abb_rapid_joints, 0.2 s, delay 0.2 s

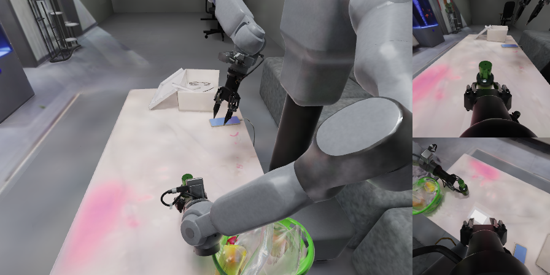R joints 24 53 -91 135 124 -8 65, 289 -27 235, 32 20 -93, 53 -84 1, 58. L joints 14 -36 65 -67 -43 -23 42, 416 195 73, 12 -78 -62, -99 -16 0, 58. Camera 396 708 713, -6 -79 -61, -100 7 0
T_ROB_R: MoveAbsJ [23.9,53.4,-90.8,134.6,124.4,-8.5,64.7], vmax, fine, tool0;
T_ROB_R: g_MoveTo 58.3;
T_ROB_L: MoveAbsJ [14.3,-35.5,64.5,-66.9,-43.4,-22.7,41.5], vmax, fine, tool0;
T_ROB_L: g_MoveTo 58.2;

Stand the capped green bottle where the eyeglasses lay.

T_ROB_R: g_MoveTo 58.5;
T_ROB_L: MoveAbsJ [16.5,-39.2,62.0,-58.4,-43.3,-27.0,46.1], vmax, fine, tool0;
T_ROB_L: g_MoveTo 17.4;
